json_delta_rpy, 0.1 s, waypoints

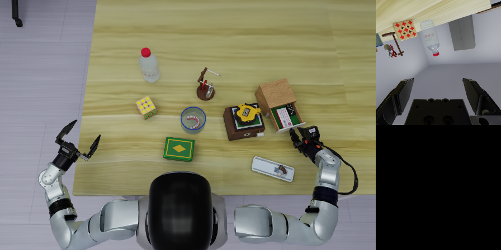R 299 -344 76, 80 28 -53, -34 94 -1, 25. L 254 313 125, 89 -46 0, 45 86 26, 79. Camera -32 7 975, 35 0 -94, 4 -100 2

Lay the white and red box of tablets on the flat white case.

{"right": {"position": {"x": 5.7, "y": 6.0, "z": 21.1}, "rotation": {"roll": -3.0, "pitch": 2.0, "yaw": 4.1}, "grip": 0.51}, "left": {"position": {"x": 0.2, "y": -0.1, "z": 0.2}, "rotation": {"roll": 0.0, "pitch": 0.6, "yaw": -0.6}, "grip": 1.00}}
